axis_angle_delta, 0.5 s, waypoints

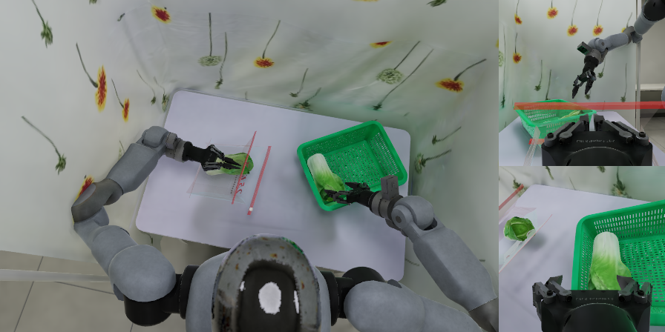R 341 -259 162, 45 48 -75, 40 -86 -31, 88. L 391 70 183, -25 -97 2, -97 25 0, 9. Camera 19 24 1280, 32 1 -95, 4 -100 1

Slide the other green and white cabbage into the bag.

right position: -0.3 -1.5 -0.5; rotation: 0.32 0.31 -0.90 3.7; gripper: 8.8
left rotation: 0.60 -0.15 0.79 0.1; gripper: 0.0
